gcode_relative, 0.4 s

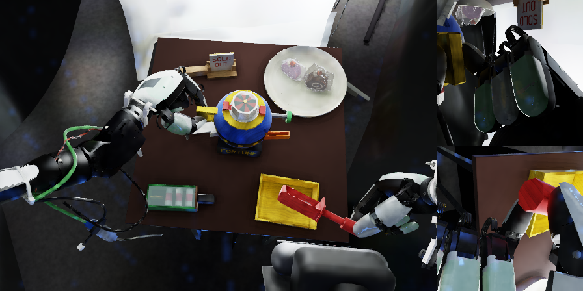R 246 -231 84, -8 97 -21, -47 15 87, 19, tips 46 94 67, 47 49 71, 21 76 6, 35 74 -10, 48 73 -25. L 449 75 96, -1 -94 -34, 100 -1 0, 13, tips 32 -89 70, 31 -50 73, 20 -73 13, 36 -71 1, 49 -73 -16. Camera 131 19 767, 35 3 -94, 7 -100 0

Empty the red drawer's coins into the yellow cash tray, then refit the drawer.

T1 G91 G1 X-25.5 Y1.3 Z13.6 A2.3 B14.5 C-3.8 S0.0
T2 G91 G1 X0.2 Y0.3 Z0.0 A0.0 B0.0 C0.0 S0.0
